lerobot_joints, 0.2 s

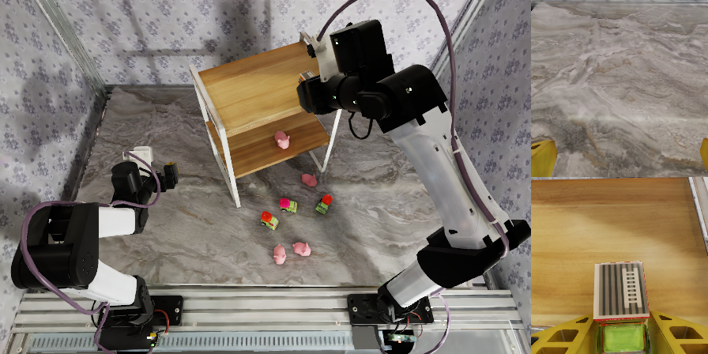R joints 31 92 118 -65 4 3, 359 -100 384, 69 34 -64, 43 -90 -1, 29. L joints 1 88 22 40 2 -1, 380 321 69, 89 2 -45, 4 -100 2, 93. Camera -112 -4 852, 50 0 -86, -1 -100 -1
{"right_j1.pos": 31.1, "right_j2.pos": 92.3, "right_j3.pos": 117.8, "right_j4.pos": -64.7, "right_j5.pos": 3.9, "right_j6.pos": 3.2, "right_grip.pos": 31, "left_j1.pos": 1.5, "left_j2.pos": 88.3, "left_j3.pos": 21.7, "left_j4.pos": 40.1, "left_j5.pos": 1.6, "left_j6.pos": -0.6, "left_grip.pos": 100}

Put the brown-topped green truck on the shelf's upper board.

{"right_j1.pos": 30.1, "right_j2.pos": 99.3, "right_j3.pos": 125.3, "right_j4.pos": -62.9, "right_j5.pos": 5.6, "right_j6.pos": 3.5, "right_grip.pos": 27, "left_j1.pos": 1.5, "left_j2.pos": 88.3, "left_j3.pos": 21.7, "left_j4.pos": 40.1, "left_j5.pos": 1.6, "left_j6.pos": -0.6, "left_grip.pos": 100}
